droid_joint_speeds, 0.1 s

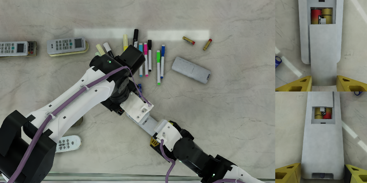R joints 56 84 13 30 4 4, 186 -59 14, 48 57 -67, 77 -64 0, 44. L joints -38 119 87 -61 12 91, 273 47 35, -19 -13 -97, -78 63 6, 25. Camera 151 -1 847, 20 1 -98, 0 -100 -1

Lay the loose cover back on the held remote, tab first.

[0.00, 0.00, 0.00, 0.00, 0.00, 0.00, 0.64, 0.01, 0.03, -0.01, 0.05, 0.01, 0.02, 0.79]
